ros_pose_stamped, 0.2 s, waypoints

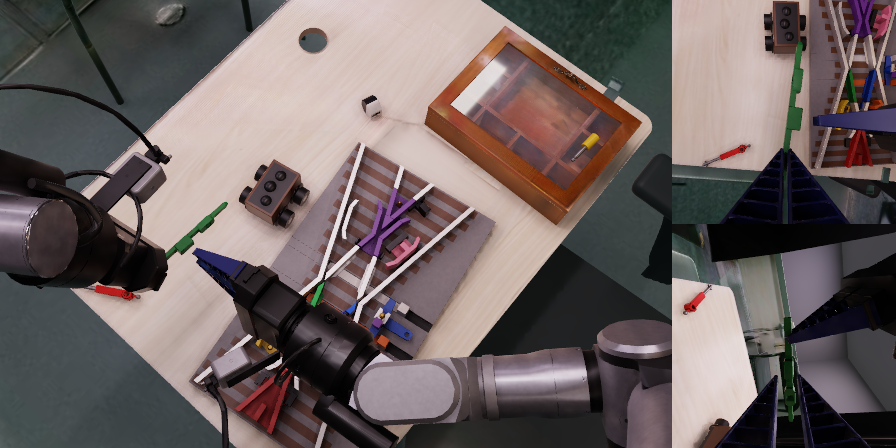R 471 -34 178, 86 49 -13, 18 -7 98, 22. L 493 11 188, 6 -37 -93, -88 -46 13, 6. Camera 169 -56 1024, 29 -16 -94, -48 -88 0
right_pose: {position: {x: 0.4712, y: -0.0337, z: 0.1780}, orientation: {x: 0.427, y: 0.618, z: 0.593, w: 0.289}}
right_gripper: {position: 0.0216}
left_pose: {position: {x: 0.4934, y: 0.0110, z: 0.1876}, orientation: {x: 0.845, y: -0.499, z: 0.122, w: 0.146}}
left_gripper: {position: 0.0056}

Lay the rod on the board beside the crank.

right_pose: {position: {x: 0.4780, y: -0.0301, z: 0.1781}, orientation: {x: 0.422, y: 0.619, z: 0.595, w: 0.290}}
right_gripper: {position: 0.0214}
left_pose: {position: {x: 0.4933, y: 0.0109, z: 0.1876}, orientation: {x: 0.845, y: -0.499, z: 0.122, w: 0.147}}
left_gripper: {position: 0.0000}
